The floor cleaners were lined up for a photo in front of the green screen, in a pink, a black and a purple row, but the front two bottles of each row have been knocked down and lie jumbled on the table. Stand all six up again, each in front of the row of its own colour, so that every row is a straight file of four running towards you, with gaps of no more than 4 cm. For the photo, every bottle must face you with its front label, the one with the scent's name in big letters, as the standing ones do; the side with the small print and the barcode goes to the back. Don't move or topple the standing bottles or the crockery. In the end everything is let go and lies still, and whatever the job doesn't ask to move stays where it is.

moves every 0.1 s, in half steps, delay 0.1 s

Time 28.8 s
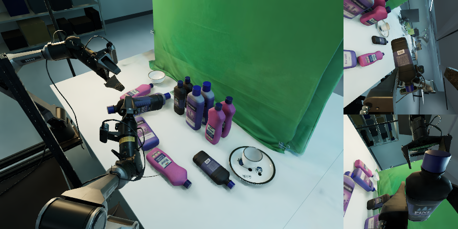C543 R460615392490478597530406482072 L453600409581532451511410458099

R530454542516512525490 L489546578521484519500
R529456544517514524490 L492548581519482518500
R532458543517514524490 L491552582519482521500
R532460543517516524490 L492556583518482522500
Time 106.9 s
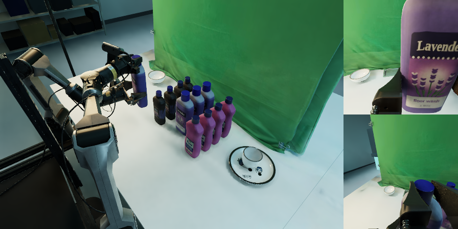C543 R463599443555506584584500445037 L465632443588497547547500412092

R501488498 L499512502499500504512
R501470493508498499490 L500544497496502515500
R504424482518498497490 L496574489493504525500
R504418482519498492490 L491570485491504524500
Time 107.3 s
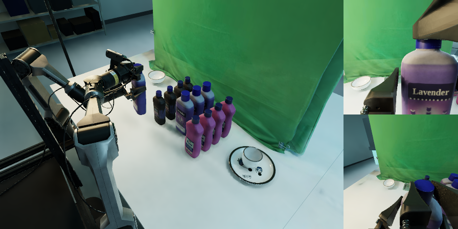C543 R463607445555513583583500445037 L464626443587489548548499412099

R504418482516498492490 L472572475491504524500
R502418481516498492490 L455574467492504527500
R501426473516496492490 L441586468491504531500
R503436467514496496490 L434600473490504538500
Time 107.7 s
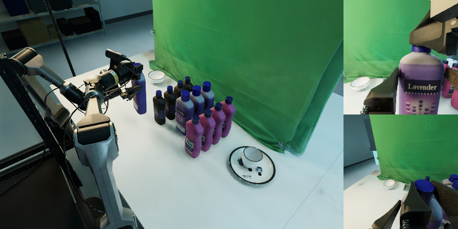C543 R462605444553511584585499447037 L456623439587485547547495412099

R505460443511490499490 L443626495485508547500
R506480425510486500490 L453640514483510553500
R512496415509482502490 L469650526480512558500
R516502416509484502490 L478656528476514563500
